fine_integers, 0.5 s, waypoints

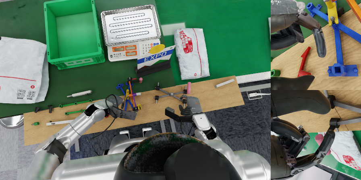R 258 -257 92, 19 4 -98, 93 -32 17, 29, tips 67 137 107, 68 145 132, 26 100 80, 23 99 84, 8 124 87. L 258 83 49, -33 -2 -94, -82 51 27, 28, tips 40 -132 113, 23 -139 147, -11 -109 87, -17 -111 85, -26 -133 88. Camera 155 10 1008, 22 -3 -98, -13 -99 0
25782,-25744,9231,24755,17846,2695,2899,6729,13658,10694,6753,14543,13187,2608,10042,8045,2252,9877,8394,836,12413,8741,25802,8299,4917,14098,-24548,-2093,2827,4007,-13221,11302,2291,-13894,14651,-1113,-10878,8668,-1719,-11134,8494,-2624,-13270,8812

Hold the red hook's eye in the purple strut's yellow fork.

22184,-38841,4922,26735,17004,608,2745,6719,13677,10672,6734,14459,13170,2608,10042,8045,2250,9878,8389,835,12414,8738,26180,11345,4192,12130,-28512,-6354,2466,3965,-13303,11159,2277,-13806,14614,-1113,-10879,8661,-1719,-11134,8494,-2624,-13270,8812
